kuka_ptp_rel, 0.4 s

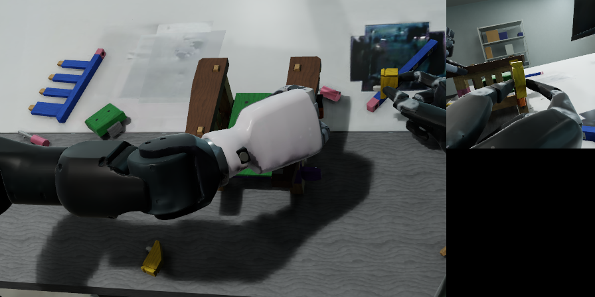R joints -40 -13 -33 53 -1 0 53, 558 -191 95, 18 95 26, 97 -13 -21, 12, tips 3 93 172, 5 130 183, -7 91 119, -28 92 121, -46 95 119. L joints -66 19 -77 -9 85 4 -39, 462 -74 119, 70 12 -70, 18 -98 1, 46, tips 14 97 165, 16 166 170, 22 103 108, 41 105 108, 58 110 105. Camera -27 -184 720, 58 25 -77, 16 -97 -19

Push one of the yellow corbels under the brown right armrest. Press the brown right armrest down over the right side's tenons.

R: PTP_REL {A1 0.33, A2 5.59, A3 1.31, A4 -3.68, A5 -1.89, A6 -1.04, A7 -4.39}
R: GRIP(0.0)
L: PTP_REL {A1 -3.54, A2 6.52, A3 2.23, A4 -5.04, A5 -5.16, A6 -3.54, A7 3.21}
L: GRIP(59.0)
L: SET_thumb({thumb_x -0.1, thumb_y -2.9, thumb_z 0.4})
L: SET_index({index_x -0.2, index_y 3.5, index_z -0.4})
